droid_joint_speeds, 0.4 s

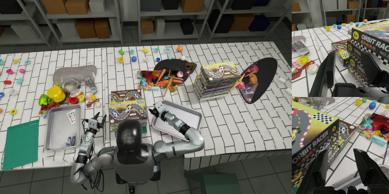R joints -87 -106 83 -37 93 2 6, 296 -110 148, 68 61 -41, 67 -74 0, 40. L joints 34 55 37 -44 -63 5 -12, 252 209 143, 93 -37 -5, -37 -93 -6, 40. Camera -146 -48 1065, 49 -2 -87, -3 -100 1

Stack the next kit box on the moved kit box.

[0.00, 0.02, 0.00, 0.04, 0.00, 0.01, 0.02, 0.50, -0.04, 0.01, -0.02, 0.03, 0.02, -0.01, -0.02, 0.50]
